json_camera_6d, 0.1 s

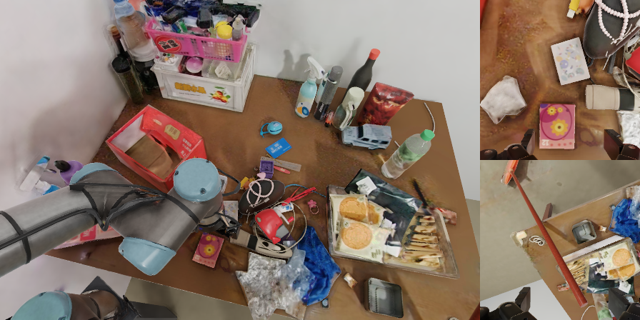R 388 283 268, 28 14 95, -80 -52 30, 88. L -72 191 692, 0 52 85, 96 25 -15, 80. Camera 809, 0 -52 -86
{"right": {"position": [0.388, 0.283, 0.268], "rotation": [-0.540, 0.841, 0.036, -0.795, -0.524, 0.305], "gripper": 0.088}, "left": {"position": [-0.072, 0.191, 0.692], "rotation": [0.295, -0.814, 0.501, 0.956, 0.252, -0.154], "gripper": 0.080}}

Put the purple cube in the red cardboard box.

{"right": {"position": [0.388, 0.283, 0.268], "rotation": [-0.540, 0.841, 0.036, -0.795, -0.524, 0.305], "gripper": 0.088}, "left": {"position": [-0.008, 0.102, 0.728], "rotation": [0.220, -0.831, 0.511, 0.976, 0.188, -0.115], "gripper": 0.080}}
